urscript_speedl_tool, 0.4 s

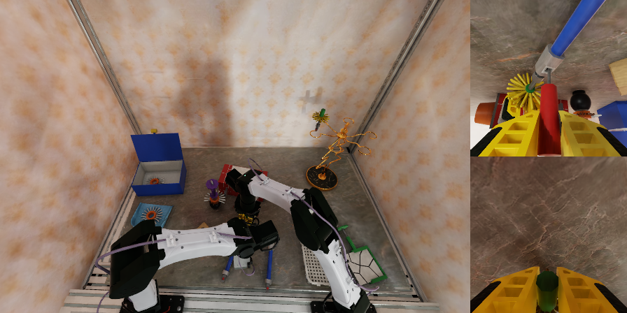R 41 788 409, 1 100 1, 93 -1 -36, 16. L 5 724 304, -8 83 55, -99 -2 -11, 16. Camera 823, -1 72 69, 100 1 0

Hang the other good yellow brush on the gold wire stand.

speedl(in_tool([0.022, -0.002, -0.004, 0.00, 0.00, 0.00]), a=5) # right
rq_move(246) # right
speedl(in_tool([0.001, 0.000, 0.000, 0.00, 0.01, 0.00]), a=5) # left
rq_move(255) # left
